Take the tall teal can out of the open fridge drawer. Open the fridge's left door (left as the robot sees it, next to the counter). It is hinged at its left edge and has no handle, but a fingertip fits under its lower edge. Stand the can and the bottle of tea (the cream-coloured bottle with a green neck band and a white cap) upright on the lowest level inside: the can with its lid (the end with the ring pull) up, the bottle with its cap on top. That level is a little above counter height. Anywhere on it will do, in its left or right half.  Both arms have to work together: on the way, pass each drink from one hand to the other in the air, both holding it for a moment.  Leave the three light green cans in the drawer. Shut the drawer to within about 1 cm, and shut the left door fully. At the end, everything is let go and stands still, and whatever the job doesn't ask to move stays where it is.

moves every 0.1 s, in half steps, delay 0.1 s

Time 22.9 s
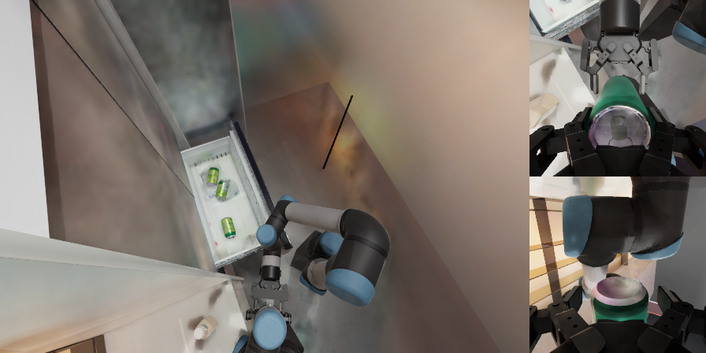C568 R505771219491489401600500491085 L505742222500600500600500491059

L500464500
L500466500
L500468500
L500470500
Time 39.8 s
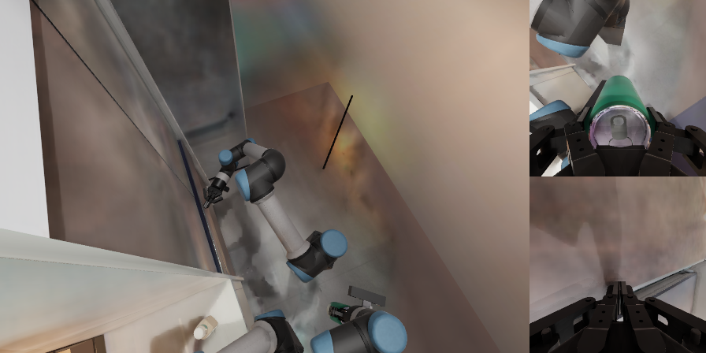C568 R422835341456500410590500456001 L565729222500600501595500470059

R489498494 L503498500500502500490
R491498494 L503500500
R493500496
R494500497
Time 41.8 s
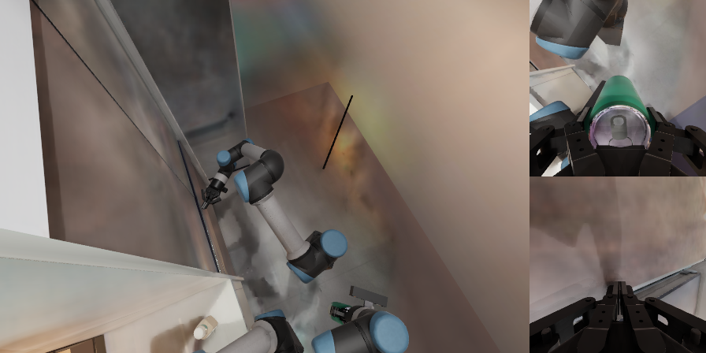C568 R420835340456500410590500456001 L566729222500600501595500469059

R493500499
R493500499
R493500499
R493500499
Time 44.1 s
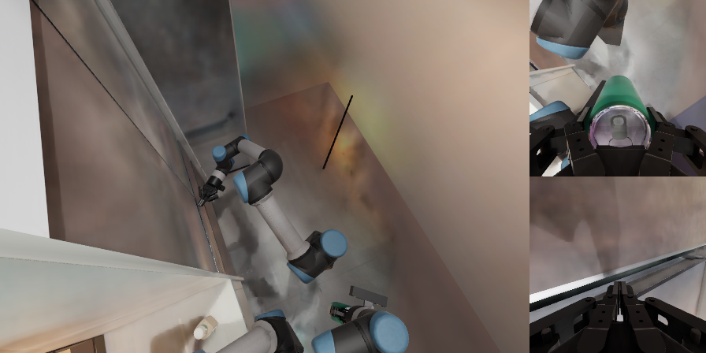C568 R417827341456494410590500456001 L566729222500600501595500469059

R480490497
R483496497
R483498497
R486498497
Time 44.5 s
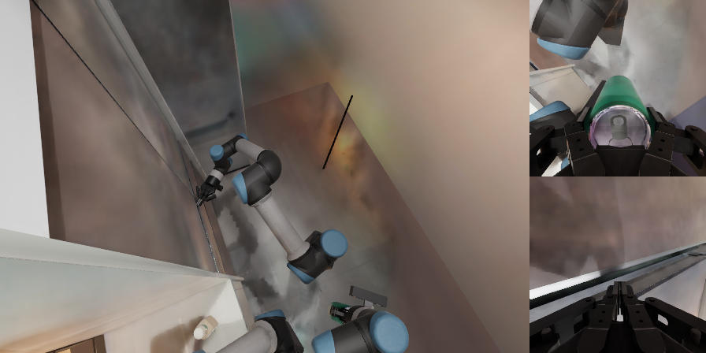C568 R415825341456493410590500456001 L566729222500600501595500469059

R486498497
R489500497
R489500497
R491500497
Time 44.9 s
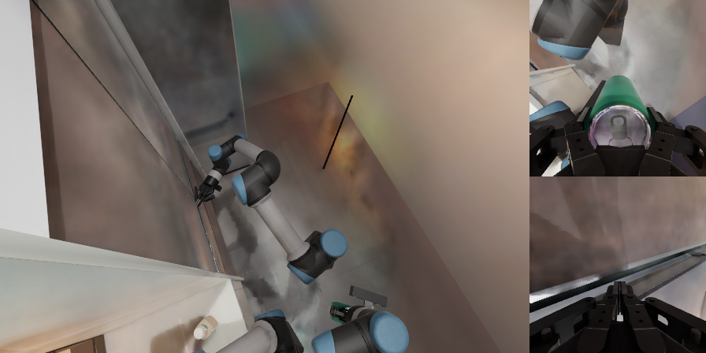C568 R413825340456493410590500456001 L566729222500600501595500469059

R491500497
R491500497
R491500497
R493498499
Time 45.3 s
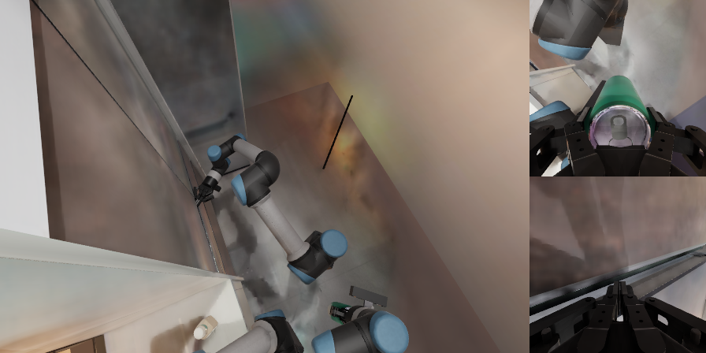C568 R412825340456493410590500456001 L566729222500600501595500469059

R493498499
R492498500
R492500500
R492500500
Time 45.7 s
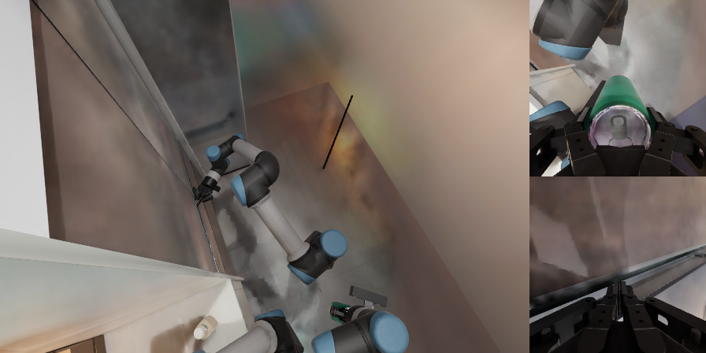C568 R411825340456493410590500456001 L566729222500600501595500469059

R491500497
R493500499
R496500499
hold
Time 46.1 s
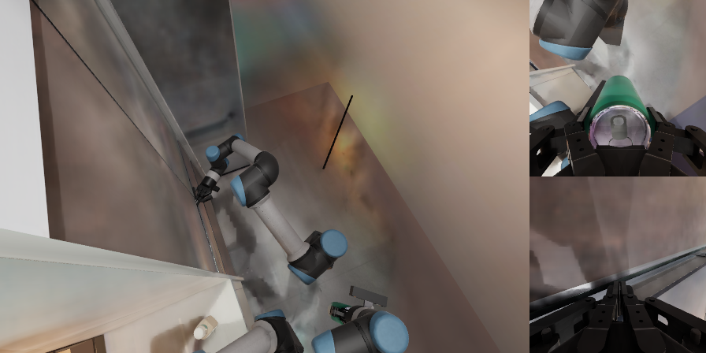C568 R410825339456493410590500456001 L566729222500600501595500469059

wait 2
R499498501
R496498501
R496498501
R497496500
R497496500
R499494499
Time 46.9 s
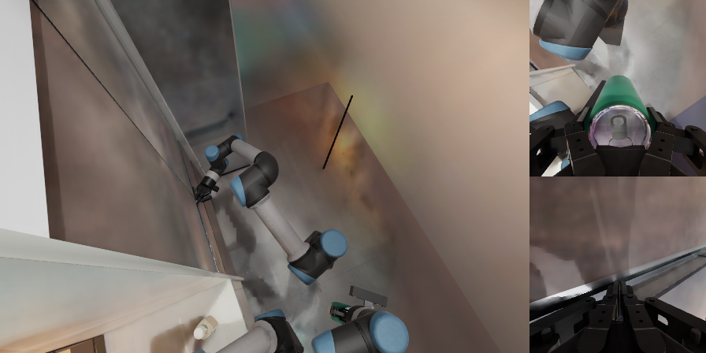C568 R409824340456493410590500456001 L566729222500600501595500469059

R500494500
R500494500
R500492500
R500490500
R500490500
R500488500
R500488500
R500488500
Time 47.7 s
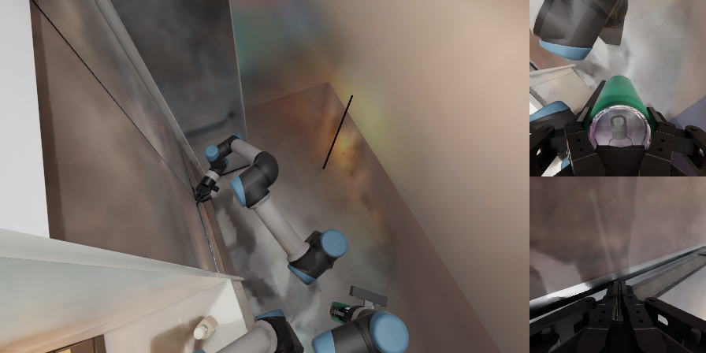C568 R409824339456493410590499456001 L566729222500600501595500469059

R500488500
R500488500
R500488500
R500490500
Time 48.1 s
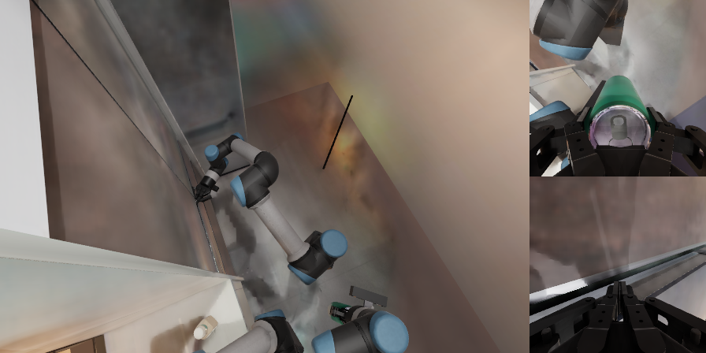C568 R409823339456493410590499456001 L566729222500600501595500469059

R500492500
R500500500
hold
R501500501
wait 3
R511500506
R523500511
R528500514
R535500515
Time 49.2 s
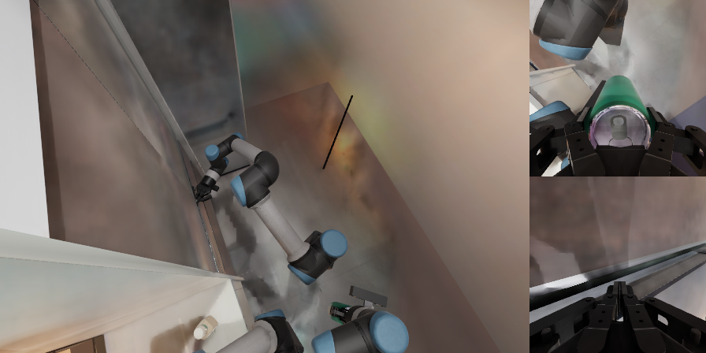C568 R410822340456493410590500456001 L566729222500600501595500469059

R540500517
R540500517
R543500517
R545500517
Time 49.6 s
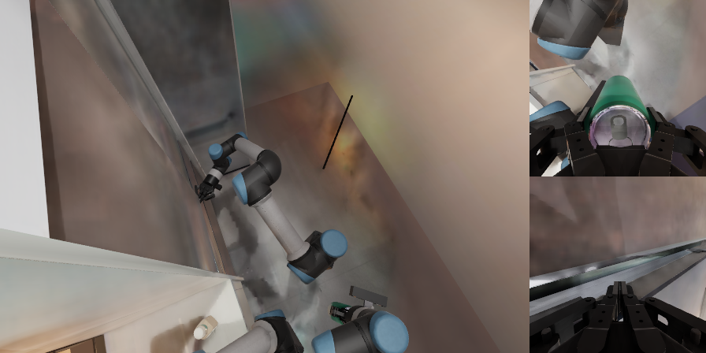C568 R414822342456493410590500456001 L566729222500600501595500469059

R541500515
R544500515
R545500514
R543500514
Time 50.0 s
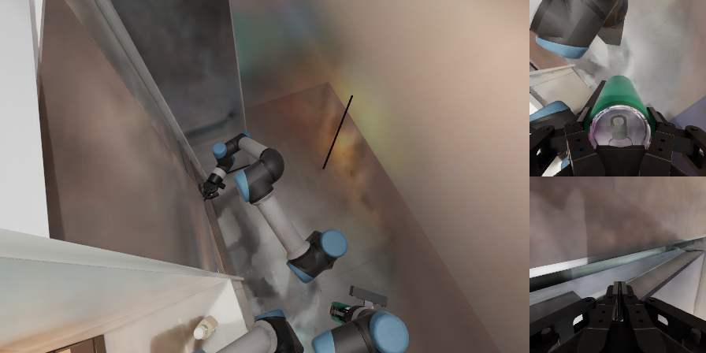C568 R419822343456493410590500456001 L566729222500600501595500469059

R544500512
R544500512
R541500512
R544500512
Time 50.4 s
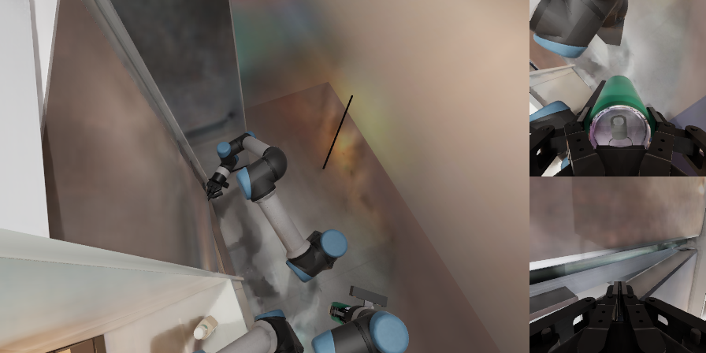C568 R424822344456493410590500456001 L566729222500600501595500469059

R545500511
R543500511
R541500510
R540500508
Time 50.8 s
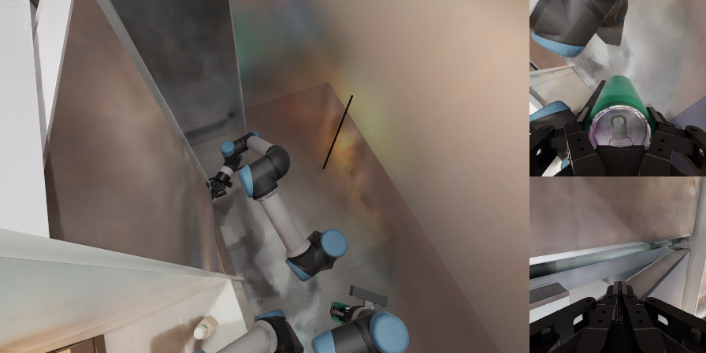C568 R429822346456493410590500456001 L566729222500600501595500469059

R537500508
R534500508
R533498507
R528498505
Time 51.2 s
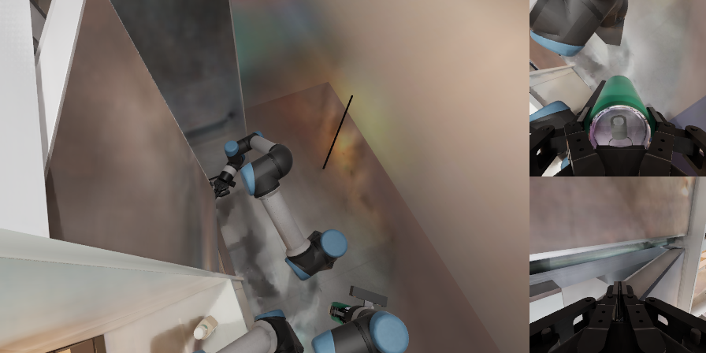C568 R434822346456493410590500456001 L566729222500600501595500469059

R525500505
R524500504
R523498506
R521498504
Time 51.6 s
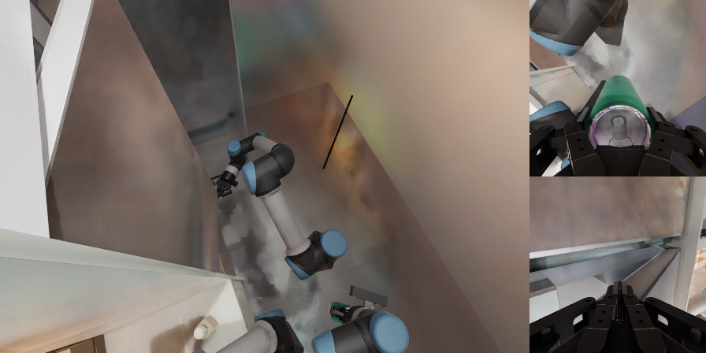C568 R437822347456493410590500456001 L566729222500600501595500469059

R518498504
R516498504
R516500504
R513498504
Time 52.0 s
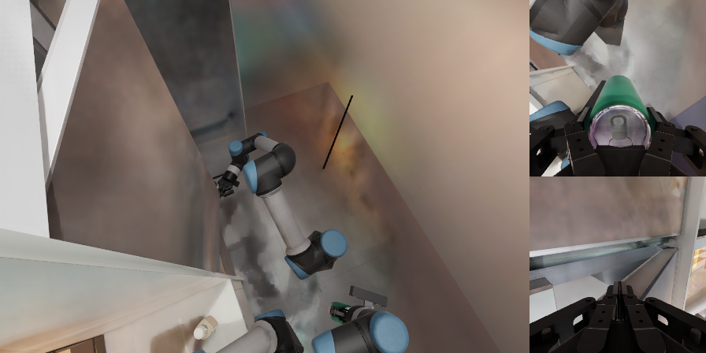C568 R439822347456493410590500456001 L566729222500600501595500469059

R513498504
R513498504
R511498503
R510498504
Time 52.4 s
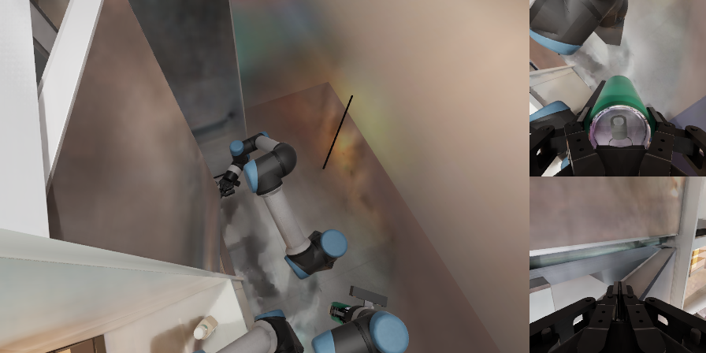C568 R440822347456493410590500456001 L566729222500600501595500469059

R510498504
R510498504
R510498504
R510498504
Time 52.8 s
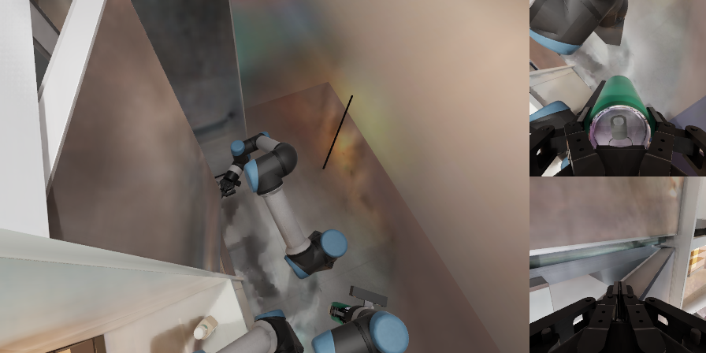C568 R441822347456493410590500456001 L566729222500600501595500469059

R510498504
R510498504
R510498504
R510498504
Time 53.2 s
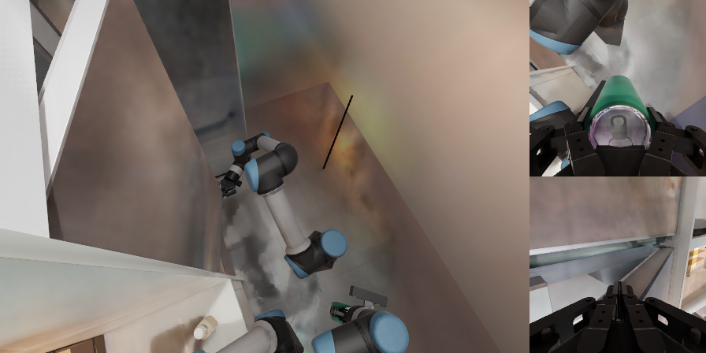C568 R442822347456493410590500456001 L566729222500600501595500469059

R507498504
R506498503
R504498504
R503498503
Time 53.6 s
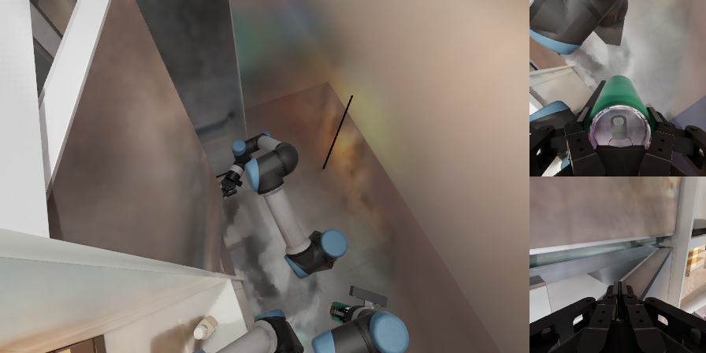C568 R443822347456493410590500456001 L566729222500600501595500469059

R501498504
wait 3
R500504503
R500510503
R489512506500494500499
R477514506500488500499
R466516506500482500499
R459518505500478500499
R462518502500478500499
R460516503500480500499
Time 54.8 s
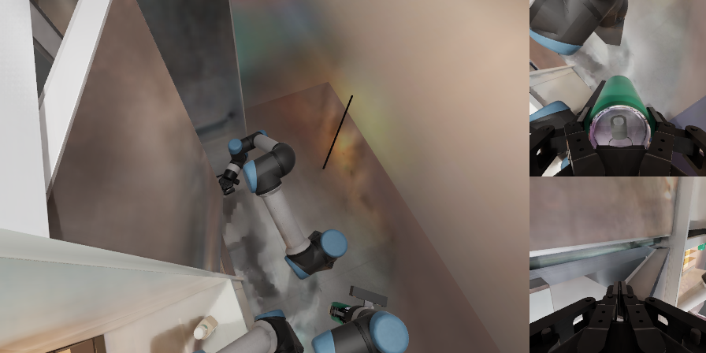C568 R440823348462493408592500462001 L566729222500600501595500469059

R459514502500480500499
R456514502499480499499
R453512502499480499499
R453512502499480499499
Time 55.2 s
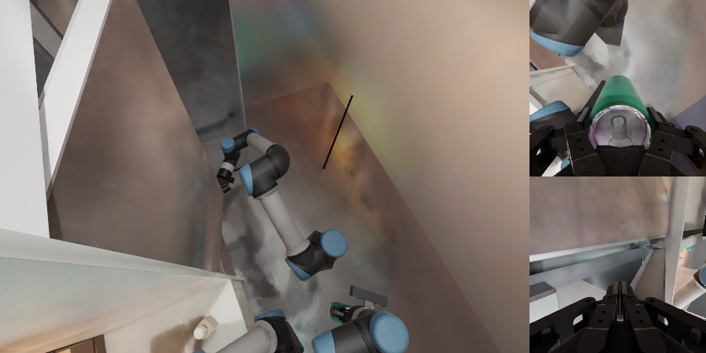C568 R435823349470494405595501470001 L566729222500600501595500469059

R452512500499480499499
R453514502499480499499
R453500499499482499499
R453486496499482499499
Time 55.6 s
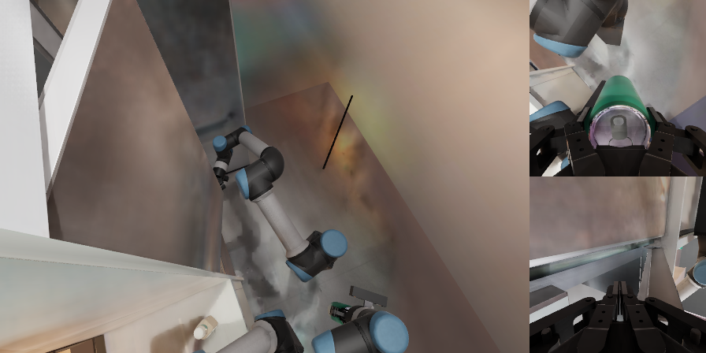C568 R429823350478494403597501478001 L566729222500600501595500469059

R469458495499486499499
R484436490499490499499
R506446491499496499499
R521460493
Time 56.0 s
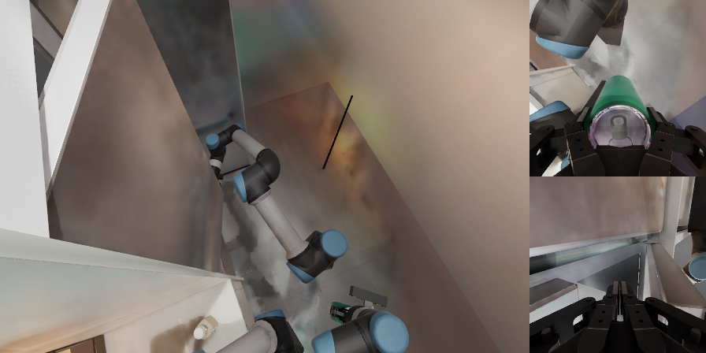C568 R425817350484493402599500484001 L566729222500600501595500469059

R534476494500504500499
R541490498
R545498500500506500499
R547500501500506500499
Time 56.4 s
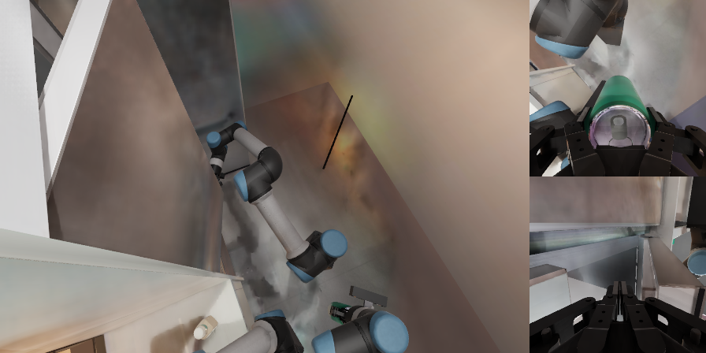C568 R429814350482494402598500482001 L566729222500600501595500469059

R548502500500506500499
R548502500500506500499
R548502500500508500499
R548502500500508500499
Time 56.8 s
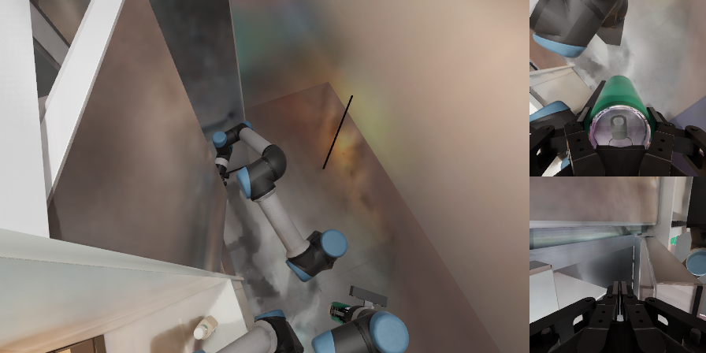C568 R435813350480494402598500480001 L566729222500600501595500469059

R548502500499508499499
R548504500499508499499
R548504500499508499499
R550506501500510500499
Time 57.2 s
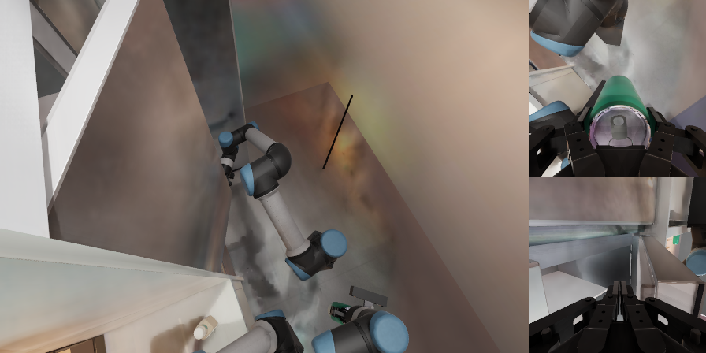C568 R440813350477493403597500477001 L566729222500600501595500469059

R550506501500510500499
R550506501500510500499
R542506500500510500499
R541506498500510500499
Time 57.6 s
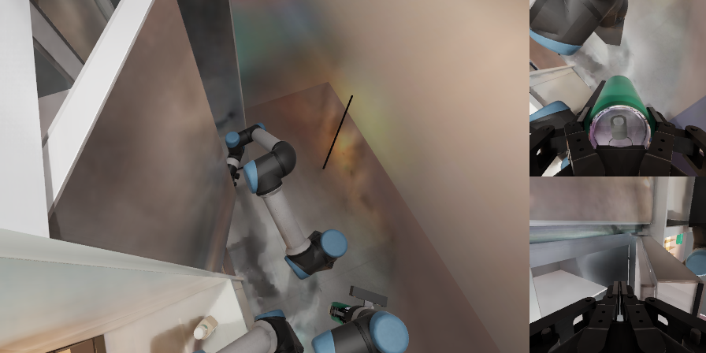C568 R447813350472493404596500472001 L566729222500600501595500469059

R542506497500510500499
R544506495500510500499
R547506495500510500499
R547506495500510500499
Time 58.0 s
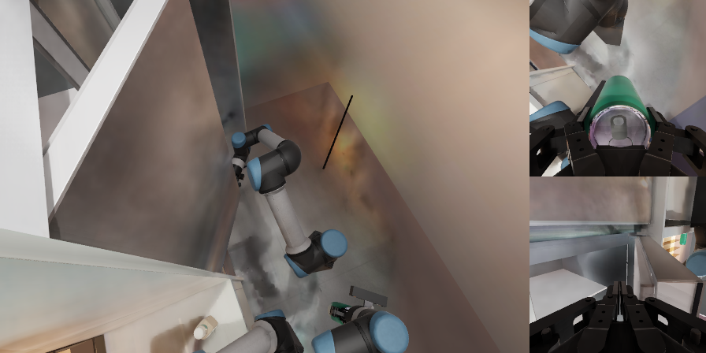C568 R452813350469493405595500469001 L566729222500600501595500469059

R547506495500510500499
R541504495500510500499
R541504495500510500499
R541504493500510500499
